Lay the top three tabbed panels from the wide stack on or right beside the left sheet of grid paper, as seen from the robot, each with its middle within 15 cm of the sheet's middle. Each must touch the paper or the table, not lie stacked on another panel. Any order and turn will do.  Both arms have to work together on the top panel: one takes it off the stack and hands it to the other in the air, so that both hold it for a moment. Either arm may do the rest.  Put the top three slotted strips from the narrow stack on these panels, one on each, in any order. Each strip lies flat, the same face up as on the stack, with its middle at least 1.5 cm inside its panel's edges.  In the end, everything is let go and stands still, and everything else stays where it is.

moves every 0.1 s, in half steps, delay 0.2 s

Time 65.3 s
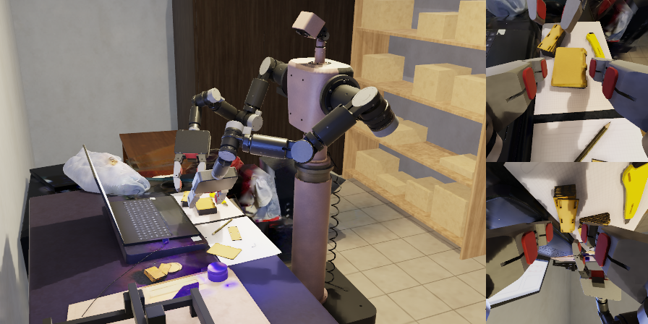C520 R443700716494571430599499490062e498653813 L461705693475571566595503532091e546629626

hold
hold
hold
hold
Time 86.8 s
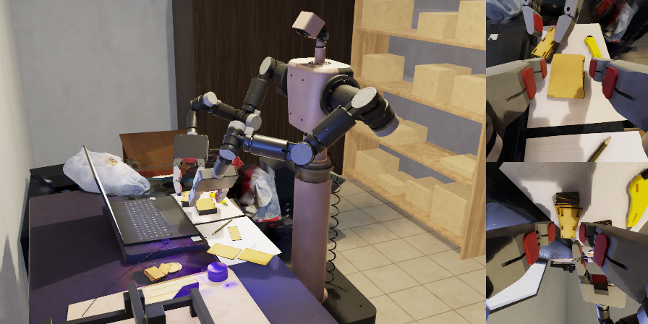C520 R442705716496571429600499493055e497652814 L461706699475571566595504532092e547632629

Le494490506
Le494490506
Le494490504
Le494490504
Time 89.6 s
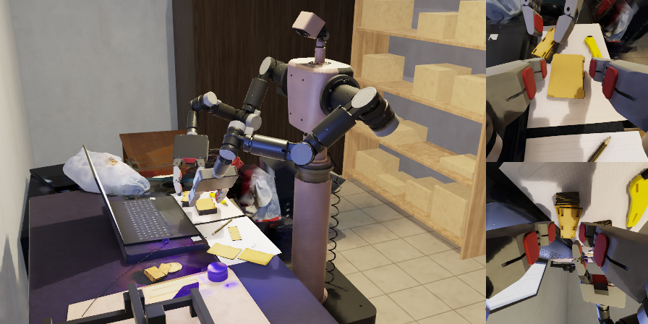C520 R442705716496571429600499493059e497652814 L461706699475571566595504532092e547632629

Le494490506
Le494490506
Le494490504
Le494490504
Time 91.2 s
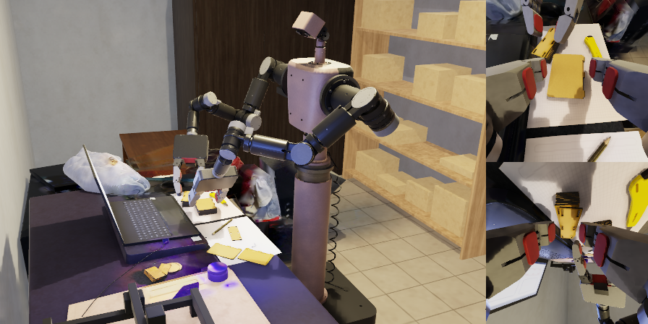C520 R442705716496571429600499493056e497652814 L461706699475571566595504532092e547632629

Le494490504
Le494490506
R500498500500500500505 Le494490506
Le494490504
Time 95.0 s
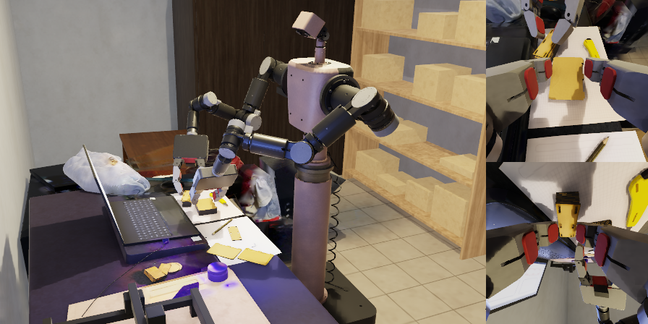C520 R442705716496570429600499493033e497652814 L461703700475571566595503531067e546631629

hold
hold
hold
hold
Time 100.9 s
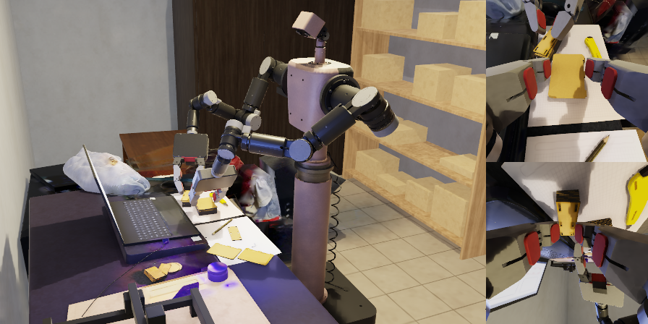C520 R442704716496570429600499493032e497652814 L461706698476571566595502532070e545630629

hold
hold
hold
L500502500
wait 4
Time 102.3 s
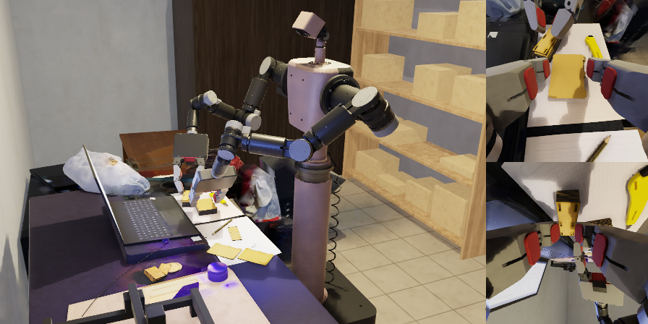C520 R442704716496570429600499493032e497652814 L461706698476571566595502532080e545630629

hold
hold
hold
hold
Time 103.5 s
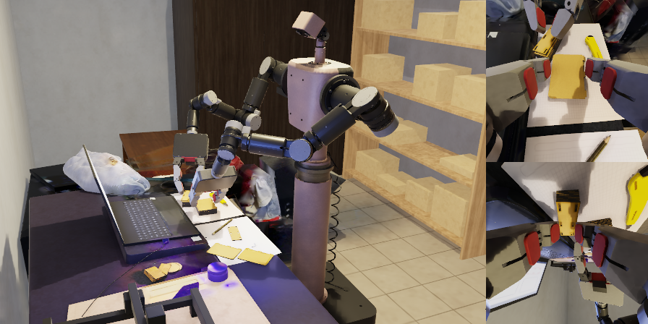C520 R442704716496570429600499493032e497652814 L461706698476571566595502532072e545630629

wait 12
L500500500500500500495
L500500500500500500495
L500500500500500500507
hold
hold
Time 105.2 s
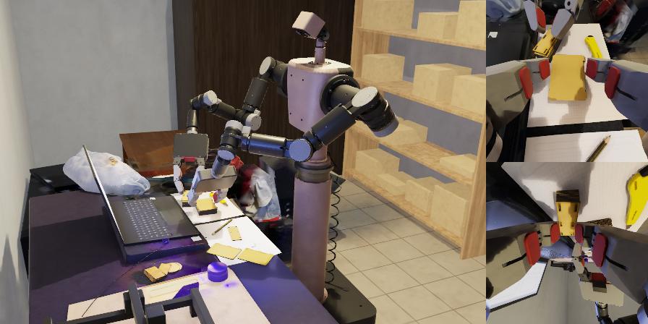C520 R442704716496570429600499493032e497652814 L461706699476571566595502532066e545630629

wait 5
L500498500
L500494500
L500492500
L500494500
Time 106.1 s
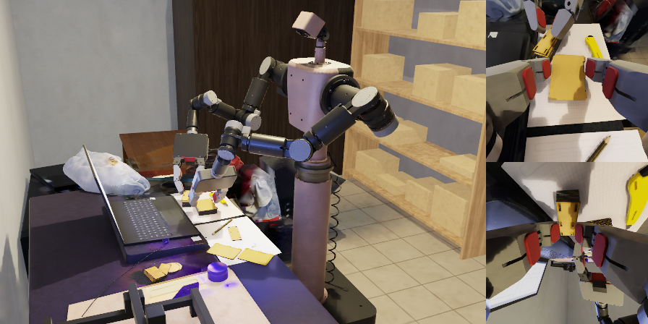C520 R442704716496570429600499493032e497652814 L461705699476571566595502532067e545630629

hold
hold
hold
hold
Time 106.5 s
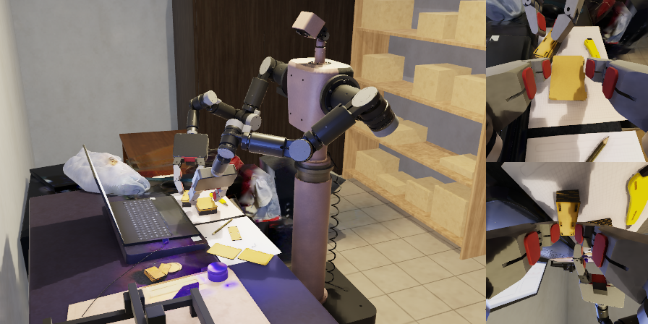C520 R442704716496570429600499493032e497652814 L461704699476571566595502532067e546630629

L501488498
L501478498
L512478485
L523482472
L543490450500504500500
L559496430
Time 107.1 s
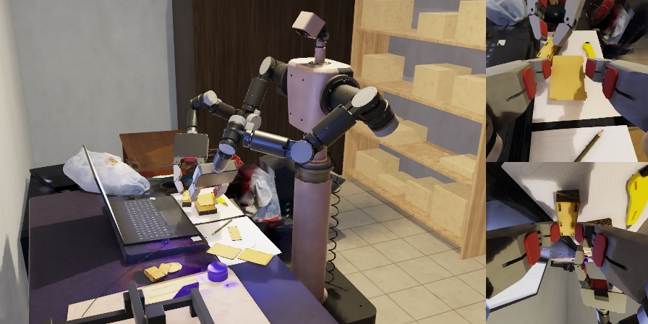C520 R442704716496570429600499493032e497652814 L463700696476571566595502532067e549632625

L568500416500504500500
L575500410500506500500
L576500406
L576500406500504500500
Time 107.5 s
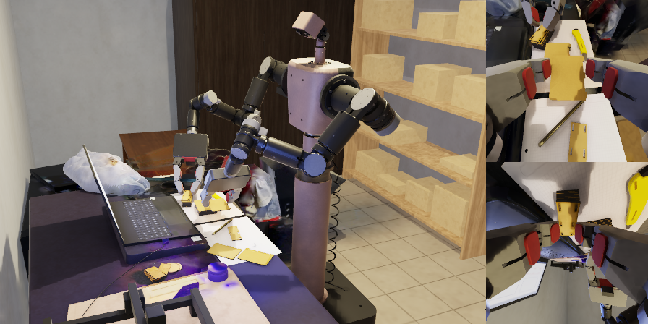C520 R442704716496570429600499493032e497652814 L478699679479571567596502528067e558638613

L576500406498506499500
L574498407498504499500
L566500417
L558502427500502500500
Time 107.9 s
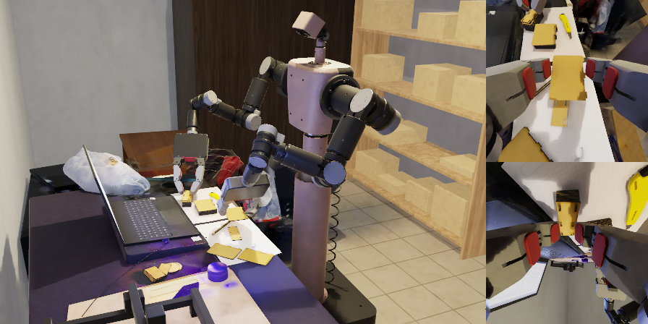C520 R442704716496570429600499493032e497652814 L495699659482571568597502524067e570640602

L545510446
L531518462500502500500
L518530479
L507538492
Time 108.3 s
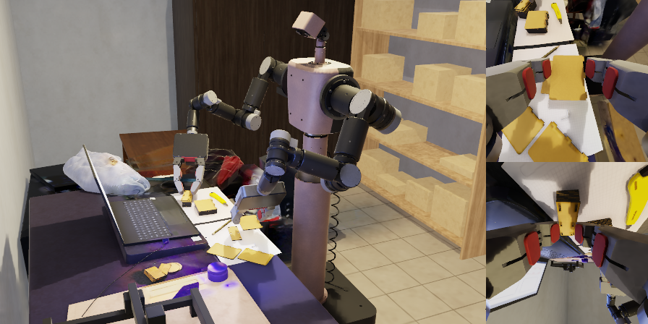C520 R442704716496570429600499493032e497652814 L505701647483571568598502522067e577639596

L503534497
L500526500
L500514500
hold
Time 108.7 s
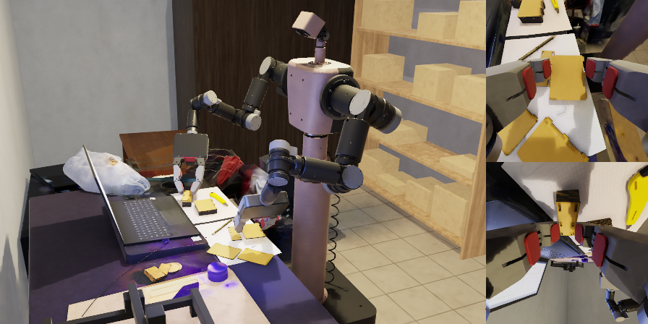C520 R442704716496570429600499493032e497652814 L506708645483571568597502522067e578641596

hold
hold
L502500507500502500500
L505500510500504500500
L504500506500504500510
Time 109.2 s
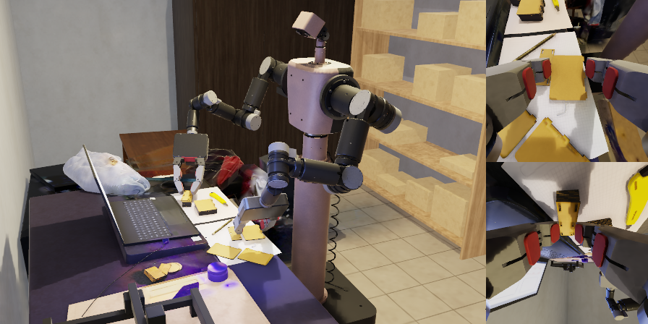C520 R442704716496570429600499493032e497652814 L506708646483571568598502522067e578641597

L501500503500502500510
L499498502500500500511
L500498500500500500512
hold
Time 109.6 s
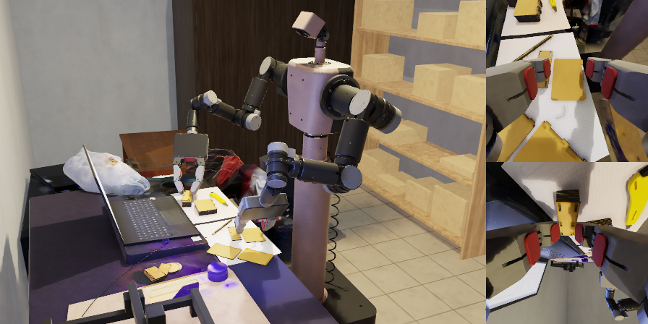C520 R442704716496570429600499493032e497652814 L507708647484571568598502520081e578641597

hold
hold
hold
hold
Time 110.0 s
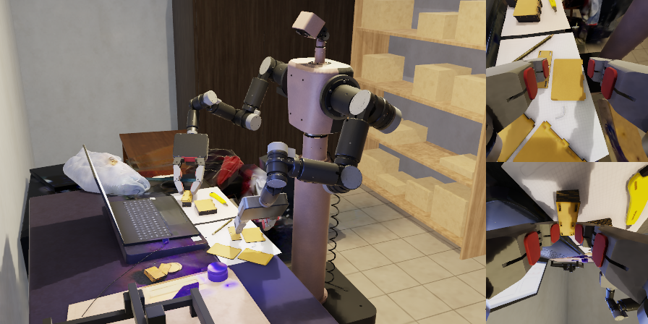C520 R442704716496570429600499493032e497652814 L507708647485571568598502520084e578641597

hold
L500488500
L500476500
L494458504
L490446509502498501500
R500500500500500500516 L466460530505496504481
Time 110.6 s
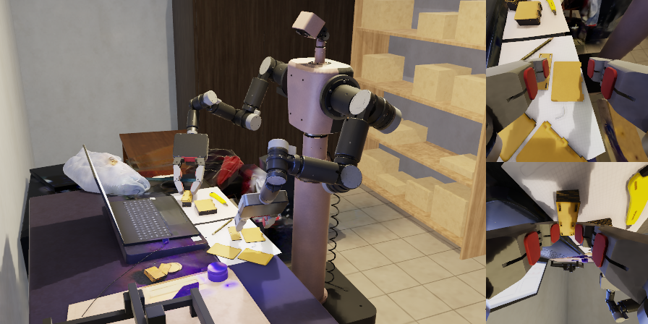C520 R442704716496570429600499493032e497652814 L507703647485571569598501520084e577640597

R500498500500500500516 L446478549505494504481
R500498500500500500514 L429488568508492503500
R500500500500500500515 L419496579511490504500
L417498585511490504500
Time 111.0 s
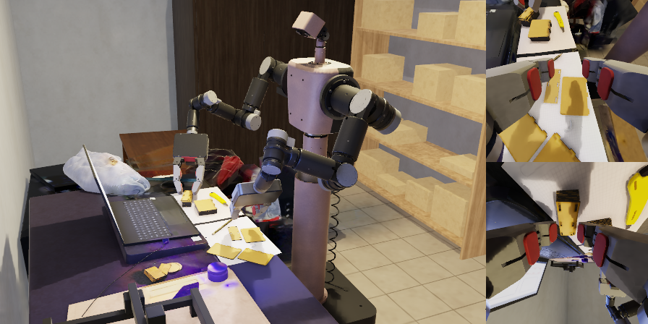C520 R442704716496570429600499493054e497652814 L496697657480568571597503525064e572640600

L414498586511490506500
R501502504 L420498580509492505500
R499506508500504500500 L429500572509492503500
R500506506 L448502556508494503500
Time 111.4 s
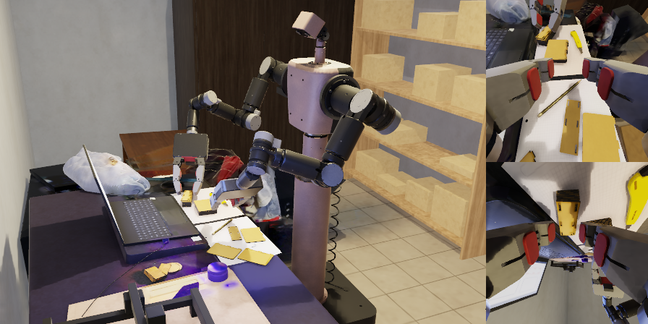C520 R442704716496570429600499493056e497653814 L477697674472561574594504533064e565642609

R501508504500504500500 L463506538504496501500
R499506502 L480510520
R502506501500500500505 L495514507
L499510502
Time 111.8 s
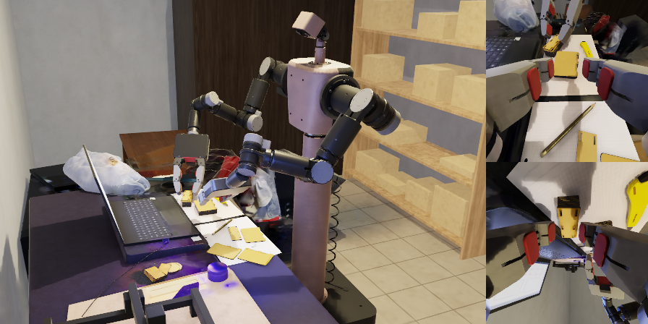C520 R442706718494571430599499490059e499654815 L468697684468558575593504536064e560642615

hold
hold
hold
hold
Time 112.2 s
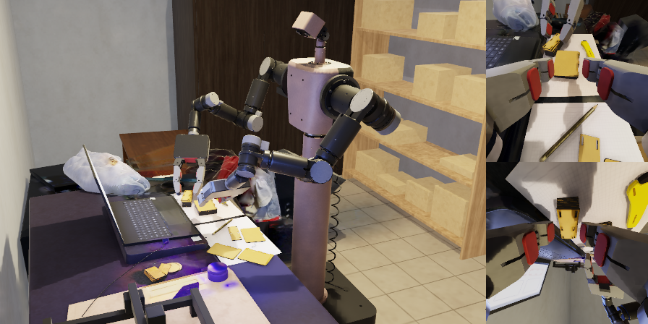C520 R442706718494571429599499490057e499654815 L468699683468558575593504536064e560642615

hold
hold
hold
hold
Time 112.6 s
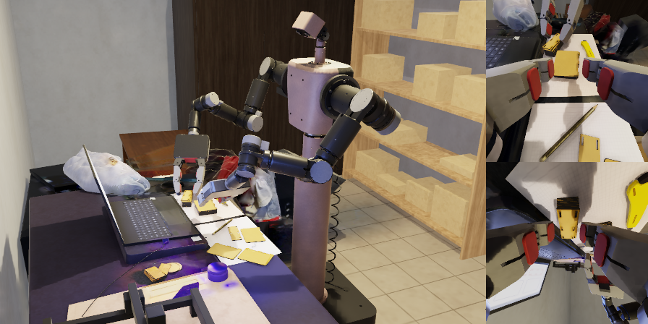C520 R442706718494571429600499490056e499654815 L468699683468558575593504536064e560642615

hold
hold
hold
hold
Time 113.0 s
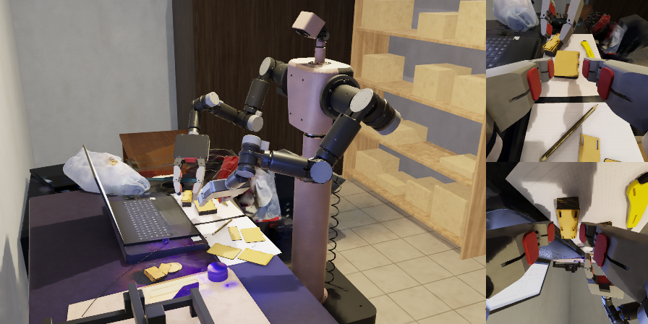C520 R442706718494571429599499490054e499654815 L468699683468558575593504536064e560642615

hold
hold
hold
hold
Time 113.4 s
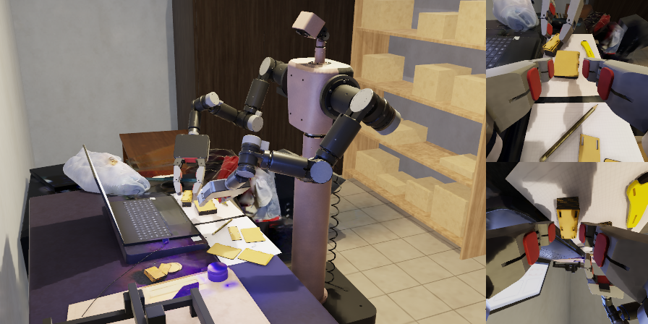C520 R442706718494571429600499490056e499654815 L468699683468558575593504536064e560642615

hold
hold
hold
hold
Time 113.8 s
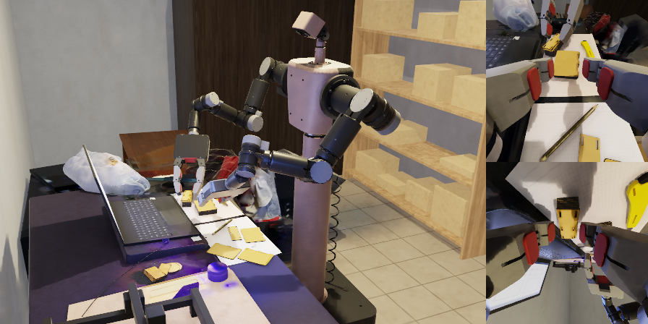C520 R442706718494571429600499490058e499654815 L468699683468558575593504536064e560642615

hold
hold
hold
hold
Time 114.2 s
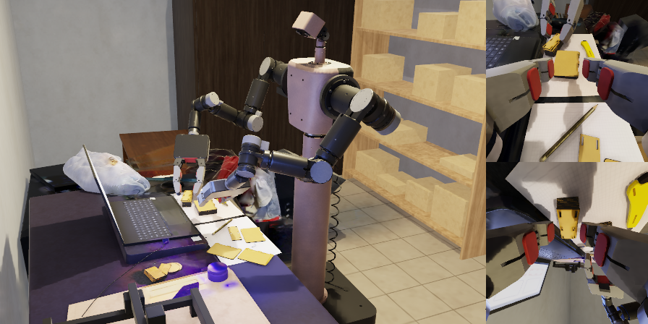C520 R442706718494571429600499490057e499654815 L468699683468558575593504536064e560642615

hold
hold
hold
hold
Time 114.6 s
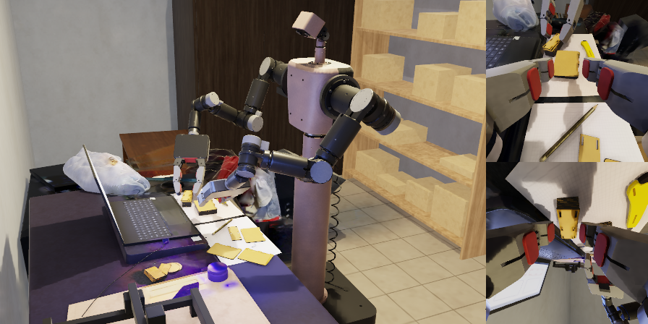C520 R442706718494571429600499490055e499654815 L468699683468558575593504536064e560642615

hold
hold
hold
hold
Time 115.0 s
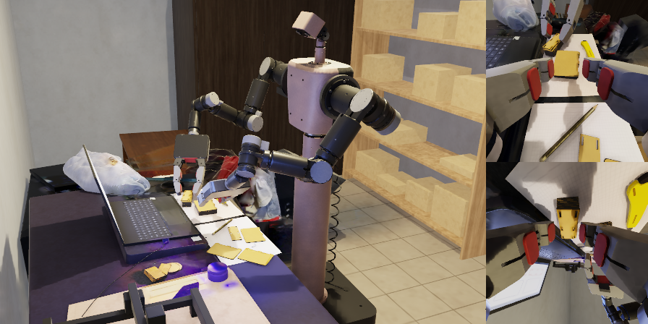C520 R442706718494571429600499490054e499654815 L468699683468558575593504536064e560642615

hold
hold
hold
hold
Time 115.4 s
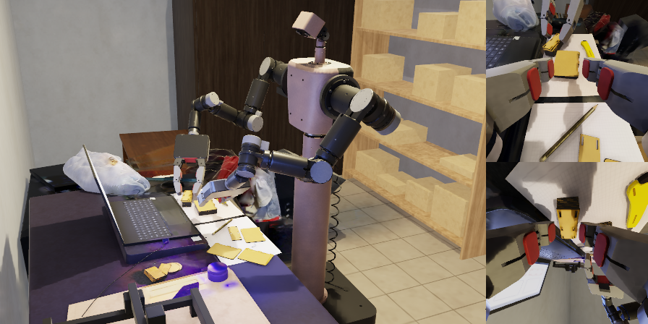C520 R442706718494571429600499490057e499654815 L468699683468558575593504536064e560642615

hold
hold
hold
hold
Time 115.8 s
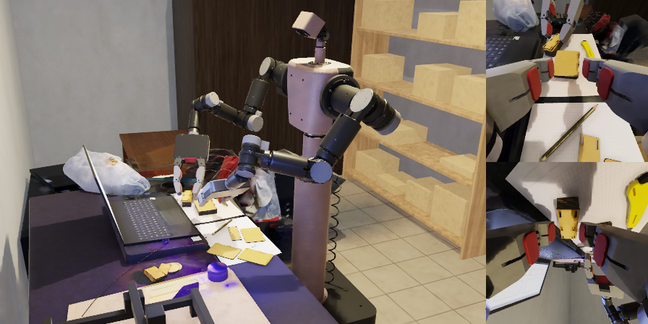C520 R442706718494571429600499490058e499654815 L468699683468558575593504536064e560642615

hold
hold
hold
hold
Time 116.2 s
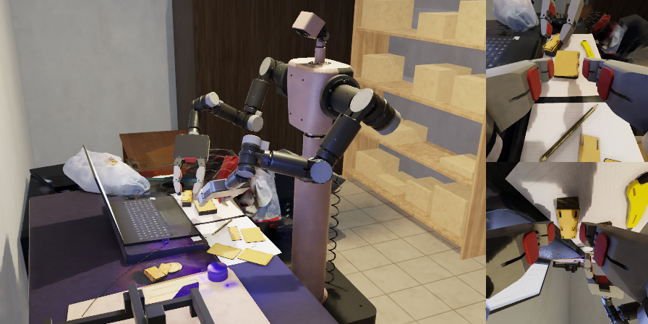C520 R442706718494571429600499490058e499654815 L468699683468558575593504536064e560642615

hold
hold
hold
hold
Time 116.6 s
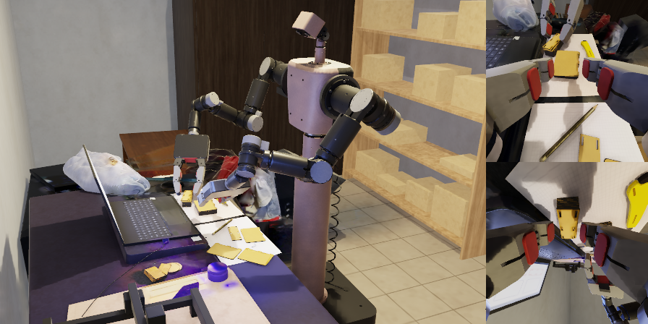C520 R442706718494571429600499490057e499654815 L468699683468558575593504536064e560642615

hold
hold
hold
hold
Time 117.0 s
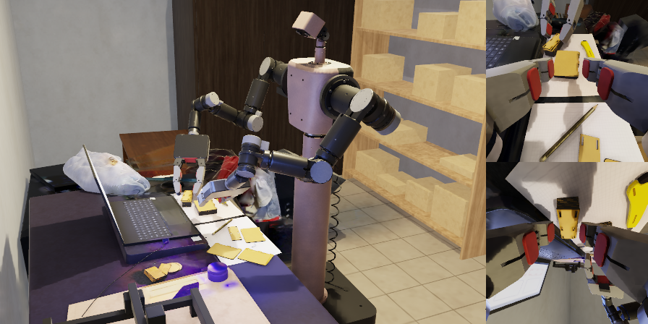C520 R442706718494571429600499490055e499654815 L468699683468558575593504536064e560642615

hold
hold
hold
hold
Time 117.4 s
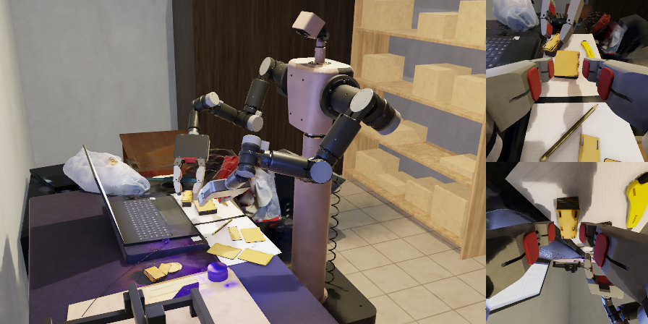C520 R442706718494571429600499490054e499654815 L468699683468558575593504536064e560642615

hold
hold
hold
hold
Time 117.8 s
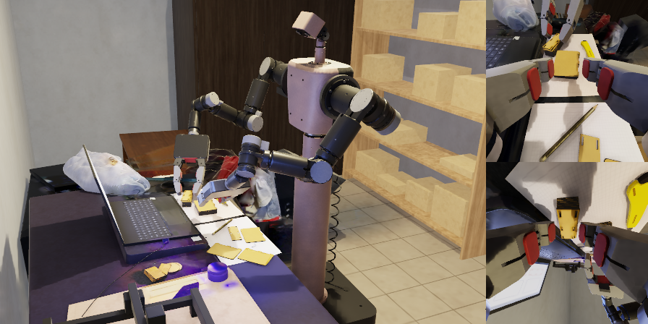C520 R442706718494571429600499490058e499654815 L468699683468558575593504536064e560642615

hold
hold
hold
hold
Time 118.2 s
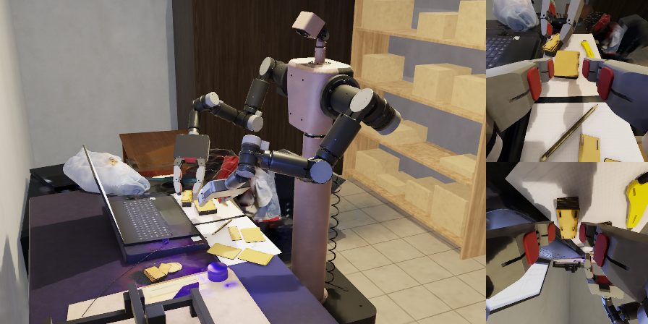C520 R442706718494571429600499490059e499654815 L468699683468558575593504536064e560642615

hold
hold
hold
hold
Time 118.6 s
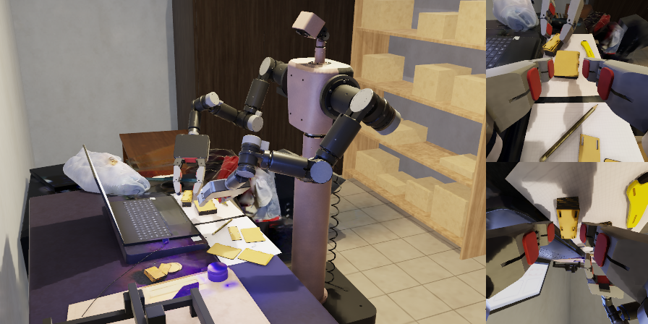C520 R442706718494571429600499490057e499654815 L468699683468558575593504536064e560642615

hold
hold
hold
hold
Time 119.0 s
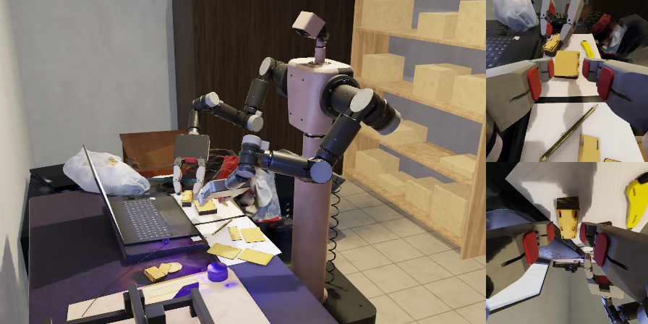C520 R442706718494571429600499490055e499654815 L468699683468558575593504536064e560642615

hold
hold
hold
hold
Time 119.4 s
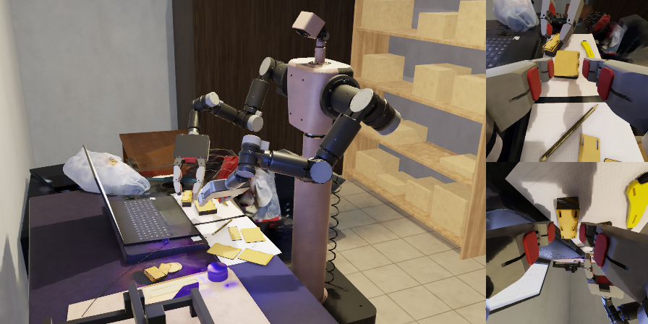C520 R442706718494571429600499490054e499654815 L468699683468558575593504536064e560642615

hold
hold
hold
hold
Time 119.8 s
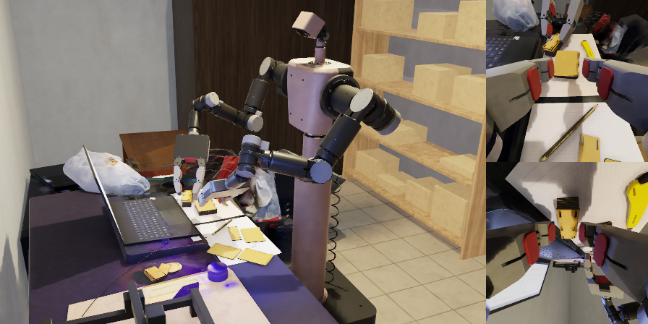C520 R442706718494571429600499490059e499654815 L468699683468558575593504536064e560642615

hold
hold
hold
hold
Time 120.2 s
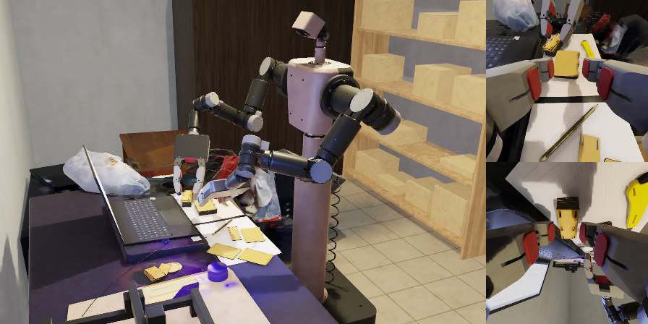C520 R442706718494571429600499490058e499654815 L468699683468558575593504536064e560642615

hold
hold
hold
hold
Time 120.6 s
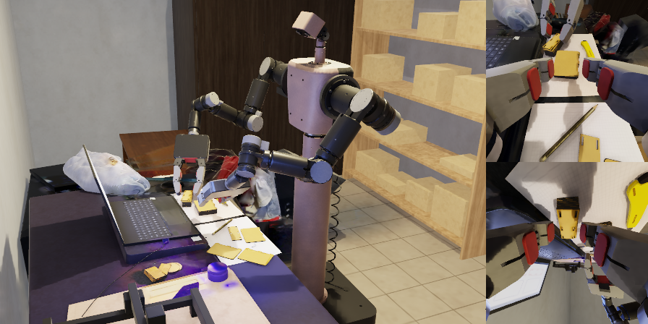C520 R442706718494571429600499490057e499654815 L468699683468558575593504536064e560642615

hold
hold
hold
hold
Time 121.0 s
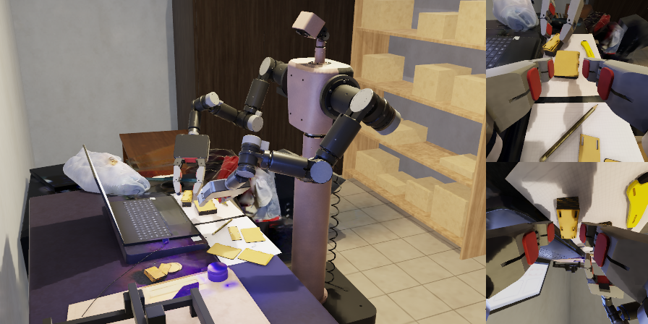C520 R442706718494571429600499490055e499654815 L468699683468558575593504536064e560642615

hold
hold
hold
hold
